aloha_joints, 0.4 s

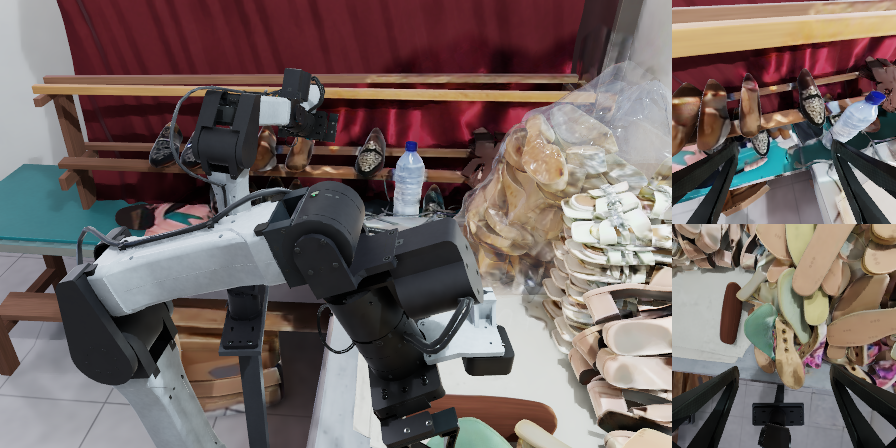R joints -12 76 97 -85 -7 -10, 269 -268 305, 45 2 -89, 0 -100 -3, 98. L joints 72 84 64 -11 0 -1, 144 658 238, 28 82 -50, 95 -31 2, 97. Camera 159 -651 763, 2 85 -52, 100 -3 0
[1.251, 1.461, 1.121, -0.186, 0.005, -0.024, 0.99, -0.215, 1.329, 1.695, -1.479, -0.119, -0.181, 1.00]

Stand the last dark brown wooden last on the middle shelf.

[1.143, 1.406, 1.316, -0.525, 0.096, 0.003, 1.00, -0.215, 1.329, 1.695, -1.479, -0.119, -0.181, 1.00]
